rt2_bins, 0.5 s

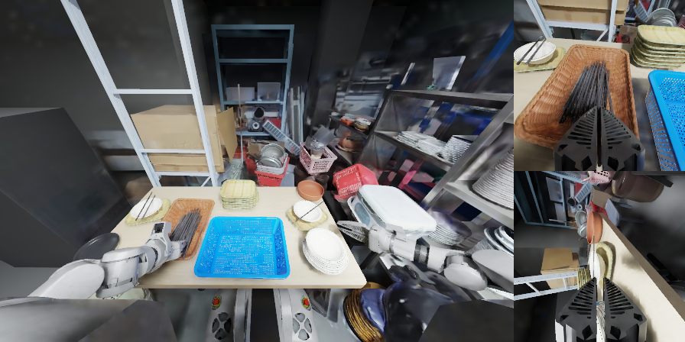R 317 -374 94, 69 63 -35, -27 -23 -94, 14. L 248 362 59, 63 9 -77, 14 -99 0, 5. Base. Camera -114 24 683, 84 0 -55, 0 -100 0

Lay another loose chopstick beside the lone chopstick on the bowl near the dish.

0 128 128 128 128 128 128 220 128 131 174 133 106 128 255 128 128 128
